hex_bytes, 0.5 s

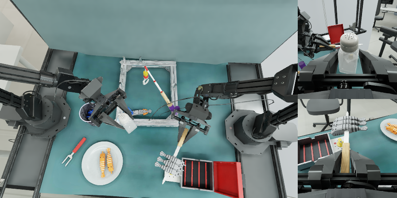R 133 673 85, -40 37 -84, -90 0 43, 15. L -77 561 136, 78 5 -63, -63 -2 -78, 40. Camera 802, 1 93 36, 100 -1 0

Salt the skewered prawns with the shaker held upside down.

78A62D8099CD814746FFF7366845B792C79B7D0A99
